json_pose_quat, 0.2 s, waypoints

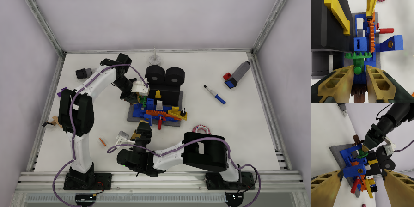R 208 80 115, 99 5 -12, 13 -38 92, 79. L 360 90 109, -8 -47 -88, -98 18 -1, 25. Camera -159 -4 966, 49 2 -87, 0 -100 -2
{"right": {"position": [0.208, 0.080, 0.115], "rotation": [0.356, 0.612, 0.431, 0.560], "gripper": 0.079}, "left": {"position": [0.360, 0.090, 0.109], "rotation": [0.188, 0.619, -0.745, 0.163], "gripper": 0.025}}

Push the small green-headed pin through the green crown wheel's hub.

{"right": {"rotation": [0.356, 0.612, 0.430, 0.560], "gripper": 0.080}, "left": {"position": [0.352, 0.096, 0.124], "rotation": [0.200, 0.615, -0.746, 0.158]}}
